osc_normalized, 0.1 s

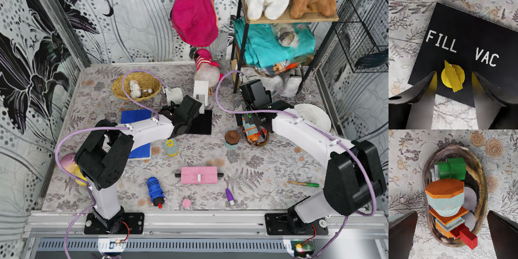R 365 -185 123, 69 -7 -72, 11 -97 20, 82. L 392 104 55, 74 20 -64, 28 -96 2, 40. Camera -117 6 852, 50 3 -86, 1 -100 -3

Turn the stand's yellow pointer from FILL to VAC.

[0.000, 0.000, 0.000, 0.000, 0.000, 0.000, -0.81, 0.005, 0.002, -0.010, 0.000, 0.000, 0.000, 0.11]
